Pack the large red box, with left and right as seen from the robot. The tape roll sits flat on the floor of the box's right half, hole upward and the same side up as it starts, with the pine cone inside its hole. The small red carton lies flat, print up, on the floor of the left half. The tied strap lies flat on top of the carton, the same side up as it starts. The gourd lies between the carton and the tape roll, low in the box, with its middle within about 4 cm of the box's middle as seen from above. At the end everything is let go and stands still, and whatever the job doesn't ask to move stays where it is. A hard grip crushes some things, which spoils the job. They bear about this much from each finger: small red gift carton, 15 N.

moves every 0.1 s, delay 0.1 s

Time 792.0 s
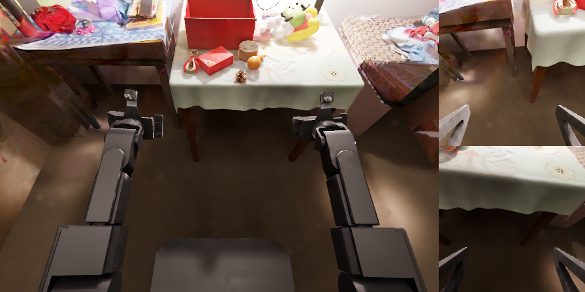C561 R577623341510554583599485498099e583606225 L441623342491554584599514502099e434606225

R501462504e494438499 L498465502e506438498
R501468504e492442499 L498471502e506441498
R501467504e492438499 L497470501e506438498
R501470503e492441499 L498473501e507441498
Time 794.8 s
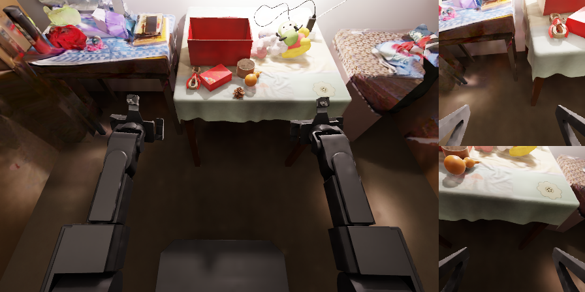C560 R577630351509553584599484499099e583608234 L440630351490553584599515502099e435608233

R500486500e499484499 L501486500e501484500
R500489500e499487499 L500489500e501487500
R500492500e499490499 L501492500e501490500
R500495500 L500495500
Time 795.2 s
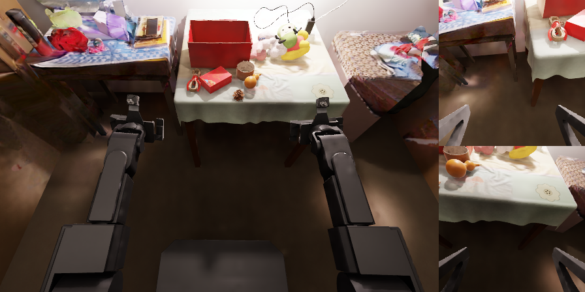C560 R572633348509553584599484499099e578610230 L436632348490553584599515502099e431611230

R500497500 L501497501
hold
hold
hold
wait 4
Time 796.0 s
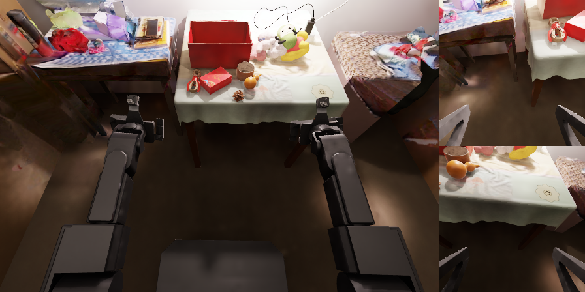C560 R572633348509553584599484499099e578610230 L436632348490553585599515502099e431611230

hold
L499496500e498498500
L496489500501498500500e491497501
L492479501502497501500e481493503
L492468501504498501500e471489504
L486461498504497501500e461485505
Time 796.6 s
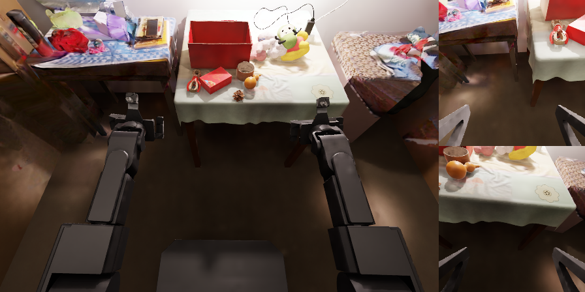C560 R573633348510553584599484499099e578610230 L435629347487552584599514506099e428610230

L490460493503497500500e457481506
L497461489502498498500e455478507
L502465483500499497500e453474508
L504471477497500496500e453470508
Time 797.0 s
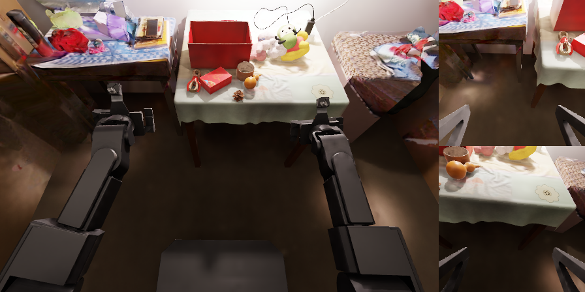C560 R573633348509553584599484499099e578610230 L431620343483553583599510514099e414604232

L506479471493501495500e454467508
L506488464490501494500e457465507
L506494458488501494500e460464506
L503499454486500495500e464464505
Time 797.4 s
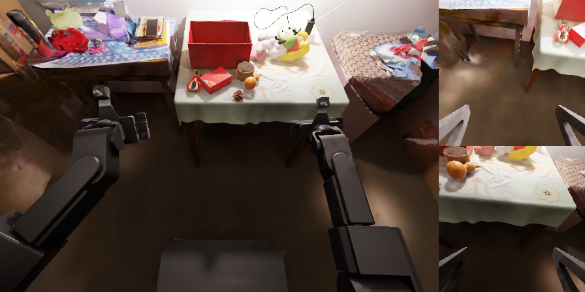C560 R573633348509553584599484499099e578610230 L432615331485564575598502518099e397593234

L502502453485500495500e469466505
L499502455485500496500e474468504
L497501460487500498500e479472503
L496499469490499499500e484478503
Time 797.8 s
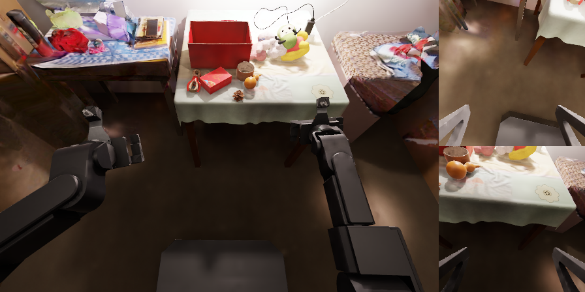C560 R572633348509553584599484499099e578610230 L432619309489583555598498522099e385581235

L498497481494500499500e490485502
L499496494e495491501
L498496499
L497497500
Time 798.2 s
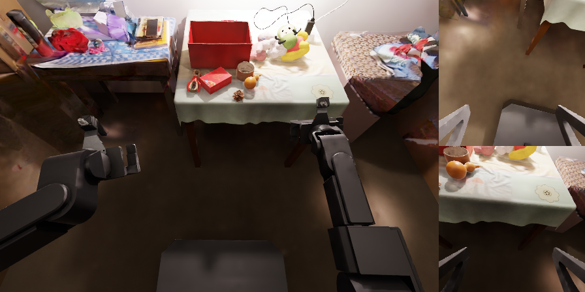C560 R572633348509553584599484499099e578610230 L432620302490587549597499523099e382576236

L497497500
L497497500
L497497500
L498496500
L499497500
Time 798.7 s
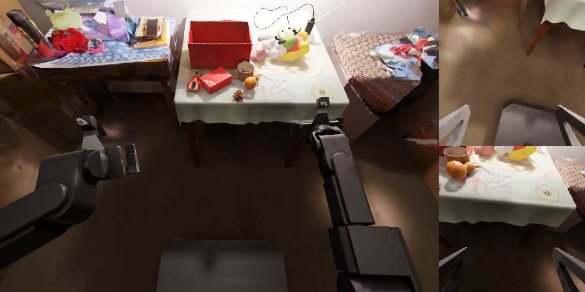C560 R572633348509553584599484499099e578610230 L431619302489587549597499523099e381576236

L500498500
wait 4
B505499498
B510498496
B514498495
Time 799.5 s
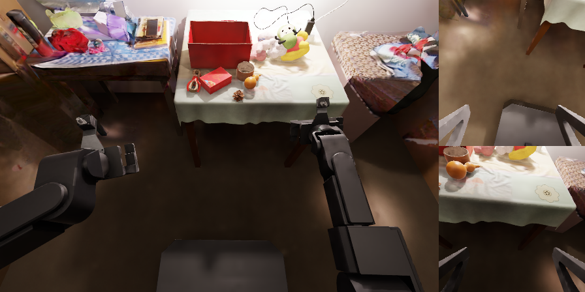C560 R573633348510553584599484499099e578610230 L431619302490587549597499522099e381575237

B518497494
B520497493
B521496493
B521496494
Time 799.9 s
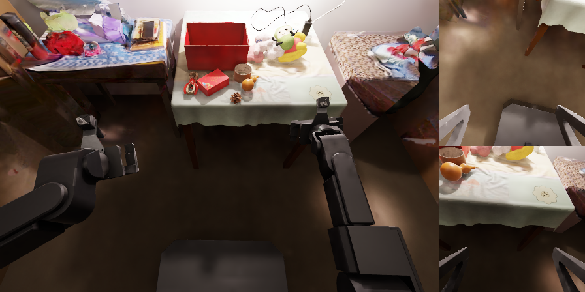C560 R571633351510553584599484498099e575611233 L429619307490587549598499521099e378576242

B521496494
B521496494
B520496494
B520496493
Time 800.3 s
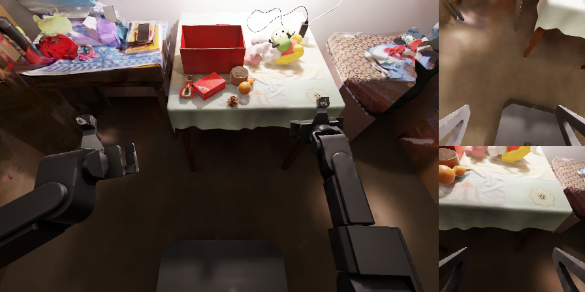C560 R574630350510553584599484498099e579608233 L433616306490587549598499521099e382573241

B520496493
B520496494
B521497494
B521497494
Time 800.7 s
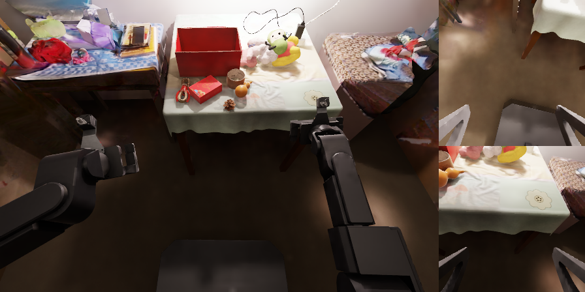C560 R575630350510553584599484499099e580608232 L433616305490587549598499522099e383573239

B521497494
B521496493
B521496493
B520496493
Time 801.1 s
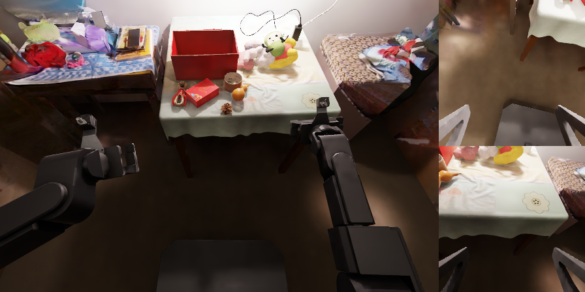C560 R580629350510553584599484498099e584607232 L438615306490587549598499521099e387572241

B520496494
B520496494
B520496494
B521496494
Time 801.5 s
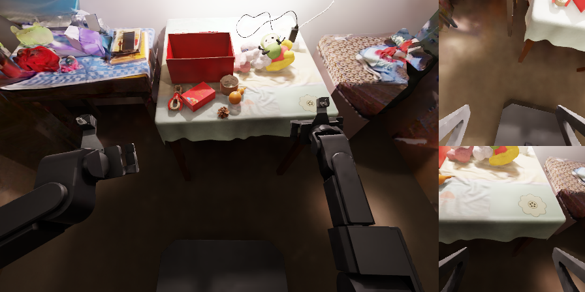C560 R576630351511553584599484497099e579608233 L434616307490587549598499521099e382573242

B521497493
B521497493
B521497493
B521496494
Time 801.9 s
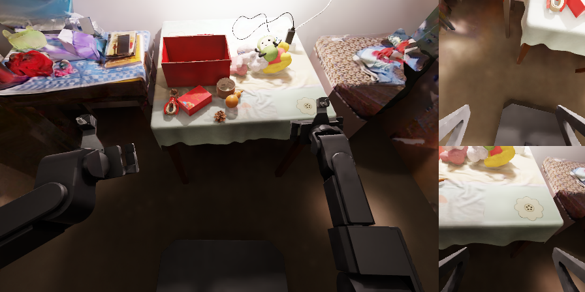C560 R573630347511553584599484498099e577607229 L432616303490587549598499521099e380572238

B520496494
B520496494
B520496494
B521496494
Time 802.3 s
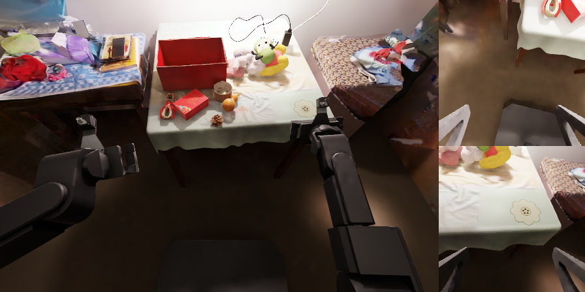C559 R575627353510553584599484498099e580605235 L433613308490587549598499522099e383570242

B521496494
B521497494
B521497493
B521497493
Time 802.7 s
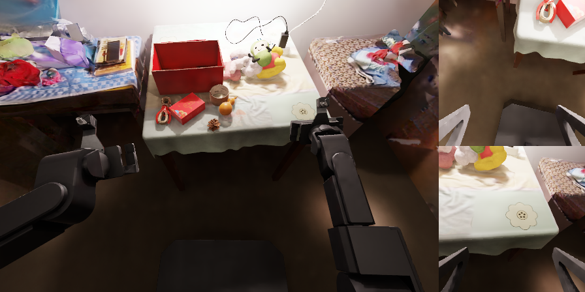C559 R576630352510553584599484498099e581607235 L435616308490587549598499522099e384572243

B520496493
B520496493
B520496494
B521496494
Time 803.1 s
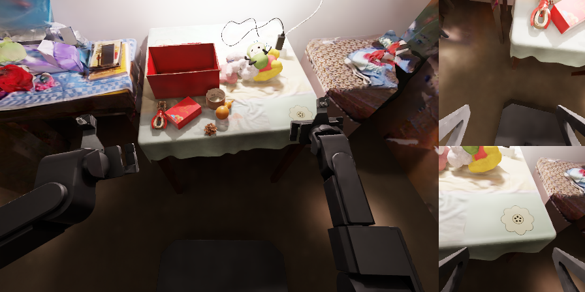C560 R573629350511553584599484498099e577606233 L431615307490587549598499521099e380571242

B521497494
B521497494
B521497494
B521496494
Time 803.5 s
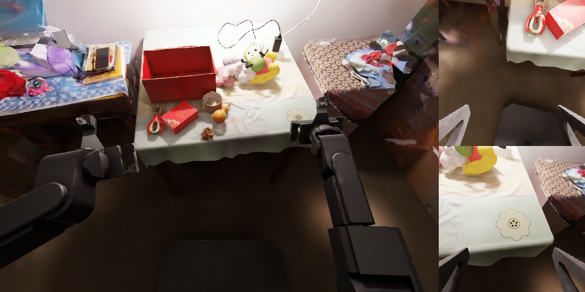C559 R576628351510553584599484499099e581606233 L434614305490587549597499522099e384571239

B520496493
B520496493
B520496493
B521497494
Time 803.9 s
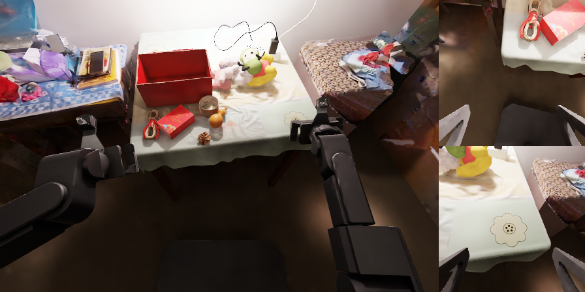C560 R577631351510553584599484499099e582608234 L435617306490587549598499522099e385573240

B521497494
B521497494
B521496494
B521496493
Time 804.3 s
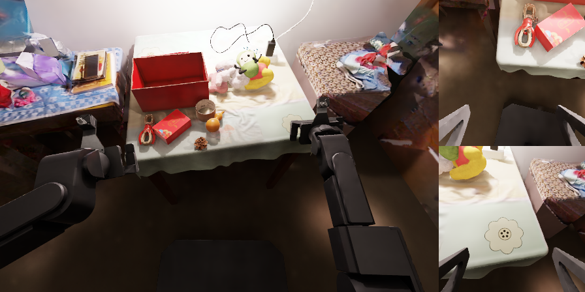C560 R574629348510553584599484498099e578607230 L432615304490587549598499522099e381572238

B521496493
B521496493
B520497494
B520497494
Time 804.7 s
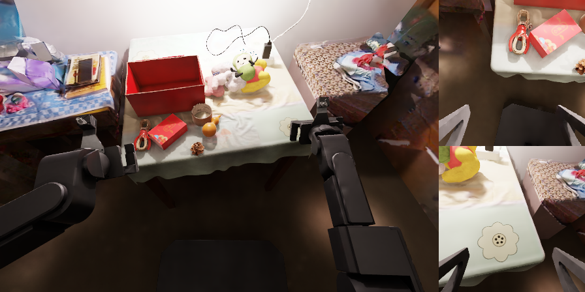C559 R577628351511553584599484497099e581606233 L436614307490587549598499521099e384571242

B520497494
B520497494
B521496494
B521496494
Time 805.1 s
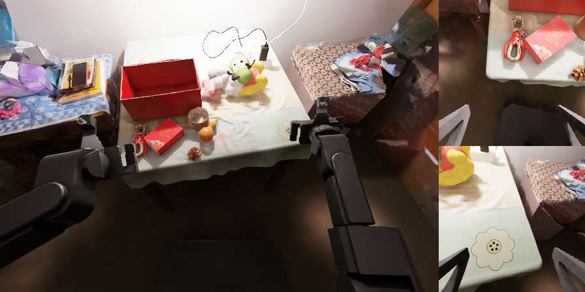C559 R576633348510553584599484498099e580611230 L434619303490587549598499522099e383576238

B521496494
B521496493
B521497493
B521497493
